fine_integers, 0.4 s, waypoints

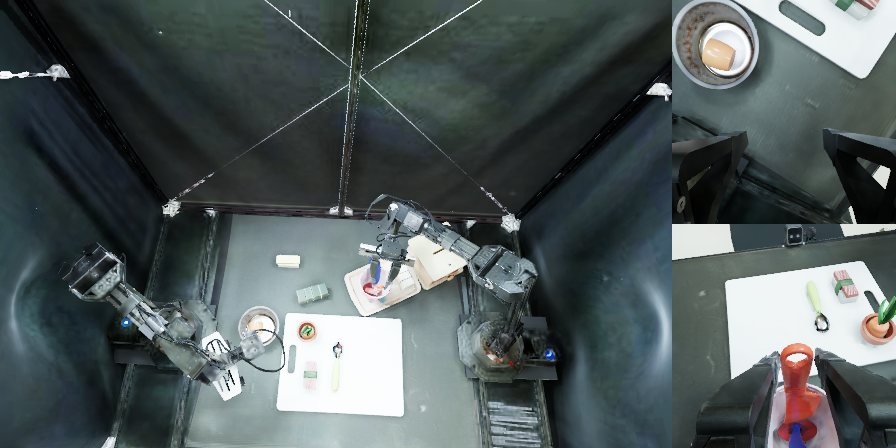R 122 -107 211, -85 18 -49, 19 98 2, 24. L -102 267 174, 9 -16 -98, -87 -49 0, 58. Camera -189 37 1257, 42 -2 -91, 3 -100 3
12162,-10683,21081,-1914,-20741,-1381,2417,-10197,26686,17360,26242,-15371,2378,5838

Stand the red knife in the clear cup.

12193,-10725,20942,-1922,-20726,-1345,1078,-10214,26613,17428,26246,-15365,2382,5858
